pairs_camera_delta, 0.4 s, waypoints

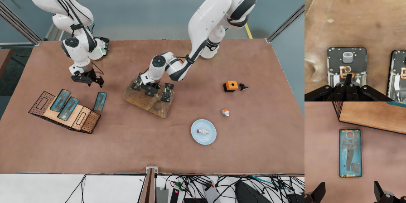R -430 -115 915, -4 57 82, -99 -13 4, 88. L -6 -106 953, -13 29 95, -92 -40 0, 0. Camera 934, -2 -35 -94

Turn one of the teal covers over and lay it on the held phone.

R: position x=-3 y=+34 z=+54 rotation rx=+7.3 ry=+0.9 rz=-0.4 grip=+1 | L: position x=+0 y=+0 z=+0 rotation rx=-0.1 ry=+0.0 rz=+0.0 grip=-1
